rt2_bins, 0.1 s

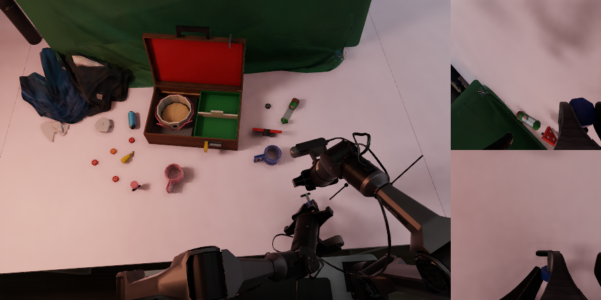R 251 -191 106, 11 -2 -99, 19 -98 4, 32. L 193 -184 51, 72 -37 -59, -20 71 -68, 22. Camera -2 56 903, 42 -1 -91, -7 -100 -2

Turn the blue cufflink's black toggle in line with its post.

0 128 129 127 128 129 128 174 127 128 128 130 127 128 216
